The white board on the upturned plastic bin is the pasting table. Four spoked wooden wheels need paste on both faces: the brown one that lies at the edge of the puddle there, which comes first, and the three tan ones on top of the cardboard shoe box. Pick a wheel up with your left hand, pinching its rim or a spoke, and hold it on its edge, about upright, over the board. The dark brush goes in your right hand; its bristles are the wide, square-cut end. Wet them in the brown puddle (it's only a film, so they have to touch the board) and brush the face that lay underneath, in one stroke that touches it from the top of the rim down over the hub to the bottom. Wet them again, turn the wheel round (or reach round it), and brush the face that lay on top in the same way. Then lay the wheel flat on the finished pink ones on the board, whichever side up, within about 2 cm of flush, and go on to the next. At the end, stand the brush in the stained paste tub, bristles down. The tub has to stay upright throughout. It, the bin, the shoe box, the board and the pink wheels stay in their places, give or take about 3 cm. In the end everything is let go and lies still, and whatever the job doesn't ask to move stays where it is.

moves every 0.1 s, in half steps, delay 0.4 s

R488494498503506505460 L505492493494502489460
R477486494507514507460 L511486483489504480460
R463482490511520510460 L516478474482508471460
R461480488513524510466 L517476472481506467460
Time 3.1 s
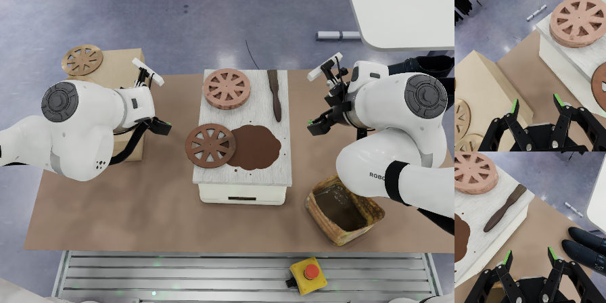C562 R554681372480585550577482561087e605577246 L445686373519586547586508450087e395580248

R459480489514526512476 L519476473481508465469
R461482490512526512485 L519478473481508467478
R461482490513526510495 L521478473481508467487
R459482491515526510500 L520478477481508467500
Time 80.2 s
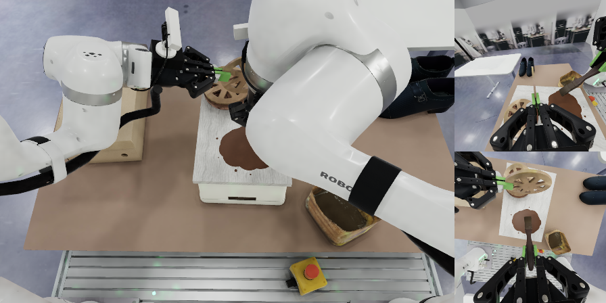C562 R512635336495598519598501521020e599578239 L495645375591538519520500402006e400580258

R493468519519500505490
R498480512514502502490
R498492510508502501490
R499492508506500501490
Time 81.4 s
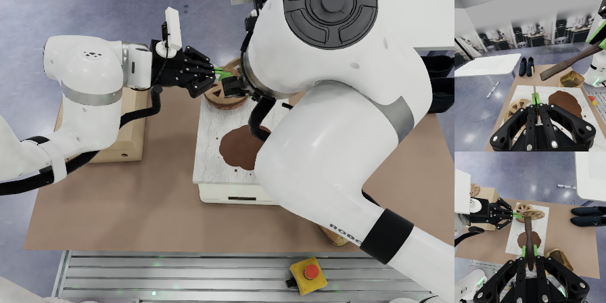C562 R509622345490587548598500521020e600580230 L495645375591538519520500402005e400580258

hold
hold
R500502514498500500490
R500506528496500499490
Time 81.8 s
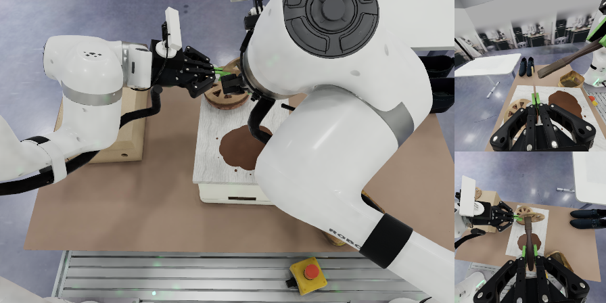C562 R508620346489586550598500521020e600580230 L495645375591538519520500402005e400580258

R498512528
R497512516
R503520505 L503498494
R506528503 L503498496
R509540506
R511542506
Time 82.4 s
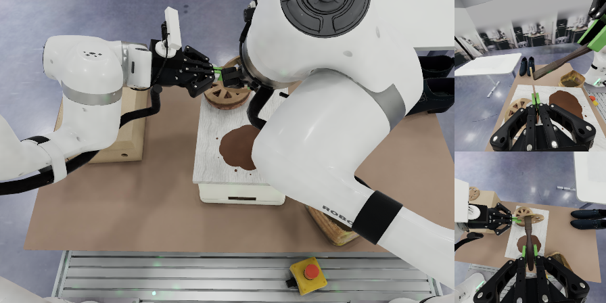C562 R508622350490587549598500521020e599580233 L495646375590538519521500402005e400580258

R511546506
R509546506
R509546506
R509548506
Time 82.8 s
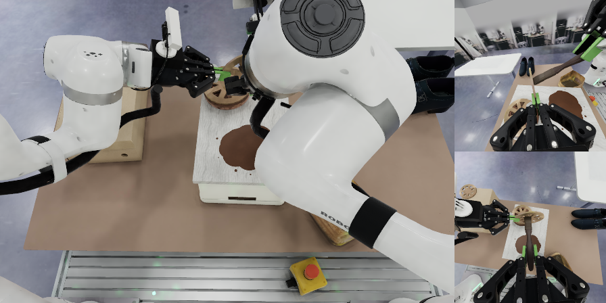C562 R510628351490587549598500521020e599580232 L495646375591538519520500402006e400580258

R509548506
R509548508
R509546506
R509544508
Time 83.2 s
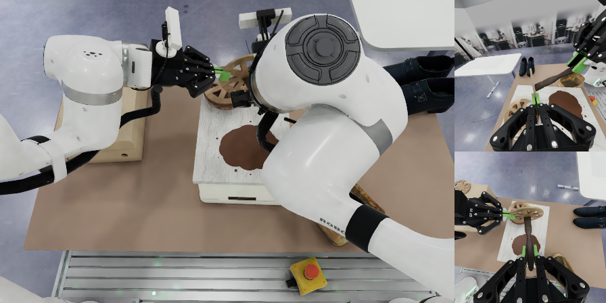C562 R512638351490587549598500521020e599580231 L495646375591538519520500402006e400580258

R505538505
R506532503
R507504479490500498490
R511478455478500497490
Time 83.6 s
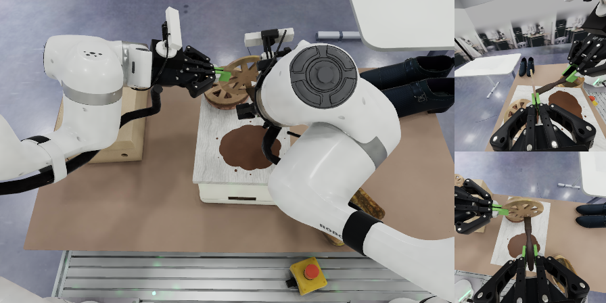C562 R514648352490587549598500521020e599580231 L496646375591538518520500402006e400580258

R521460443472498496490 L497502504
R533464448474498496490
R545480461478500497490 L500500502459482491494
R550480463480500497490 L500500502418466483494
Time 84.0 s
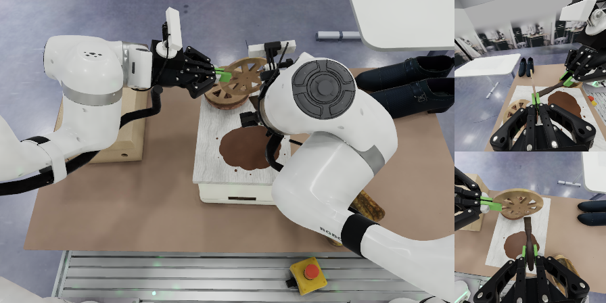C562 R516653350491589545598500520020e600580231 L496645374591538518520500402005e400580258

R554478466482498497490 L500500500408462481494
R554480466482498497490 L500500500408462481494
R552482468482498497490 L500498500408462481494
R550480467482498497490 L502498502408462481494
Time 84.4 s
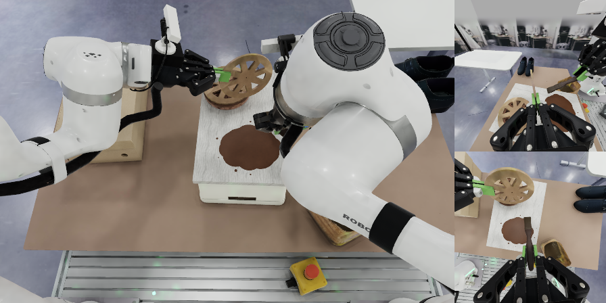C562 R524646340494595529598500520020e605581228 L495646375591537519529477407005e400580258

R543482472484500497490 L485512516440482482494
R536484475486500498490 L469528527474502484494
R527488480490498498490 L457538540481510481494
R523488483492498501490 L463534539483510481494
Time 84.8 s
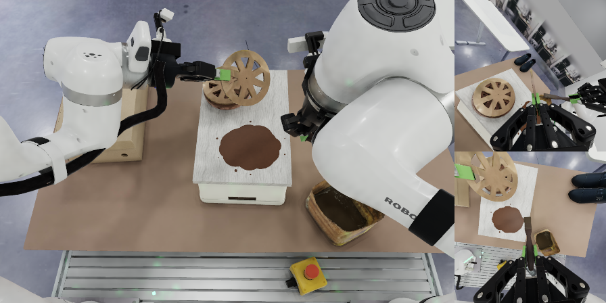C562 R535643334496598517598500521020e608582225 L495646375591537519542420457005e400580259

R516492486494500501490 L468530535483510479494
R514494488494500499490 L464534535483510479494
R512494490 L462534536483510481494
R511494492496498499490 L466530535482508483494
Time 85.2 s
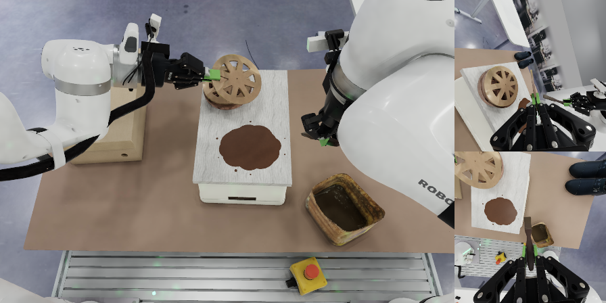C562 R543640329498600509598500520020e610583223 L489652380595530511531407480005e402582268

R507496495 L482514521489504490494
R507498495496500499490 L485514516493504491494
R507496493496500499490 L486514514491504491494
R507494493 L483518516493504493494
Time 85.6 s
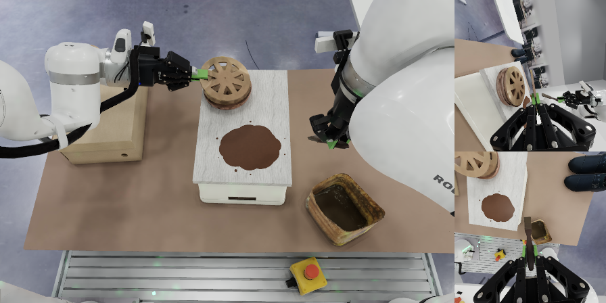C562 R546639327498600506598500520020e611583222 L481659387599517501517402491005e403586283

R503496496 L490516515497502495494
L497510506499502496494
L495512503
L495514505
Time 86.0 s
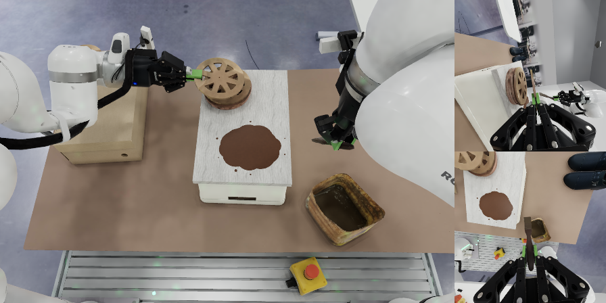C562 R548638326499600504598500520020e611583222 L477663390599510498510401498005e404590291

L497508506498500500494
L498508502
L498512502
L500512502
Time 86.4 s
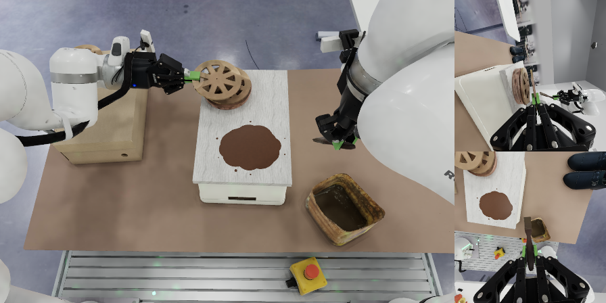C562 R548638326499600504598500520020e612583222 L476666392600508496508400499005e404592296

L500514502
L500514502
L500506502
hold
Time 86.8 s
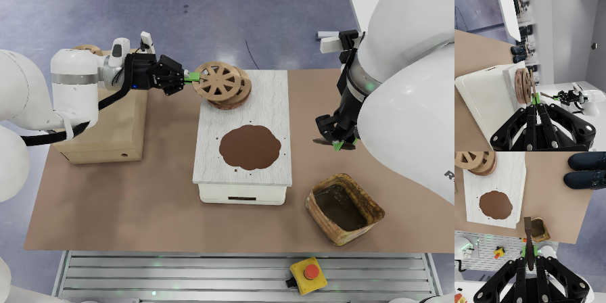C562 R548638326499600504598500520020e612583222 L476668392600508496508400500005e404593297

hold
hold
L500504502500502498522
L500508502500502498522
